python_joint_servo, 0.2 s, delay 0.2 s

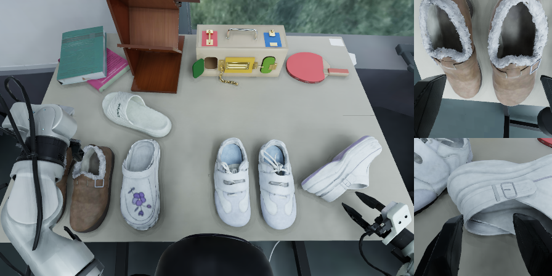R joints -8 -67 8 57 66 -28 81, 249 -358 83, 76 57 -32, 62 -78 9, 44. L joints -114 66 -109 47 -32 80 -73, 293 369 173, 4 22 -97, -6 -97 -22, 80. Camera 89 6 688, 47 3 -88, 7 -100 0
right.servo_j([-0.138, -1.178, 0.144, 0.996, 1.154, -0.481, 1.413])
right.gripper.move(0.044)
left.servo_j([-1.988, 1.149, -1.911, 0.819, -0.562, 1.399, -1.267])
left.gripper.move(0.080)

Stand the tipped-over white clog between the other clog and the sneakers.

right.servo_j([-0.176, -1.073, 0.159, 1.101, 1.142, -0.540, 1.479])
left.servo_j([-1.995, 1.146, -1.929, 0.819, -0.586, 1.396, -1.257])
left.gripper.move(0.081)
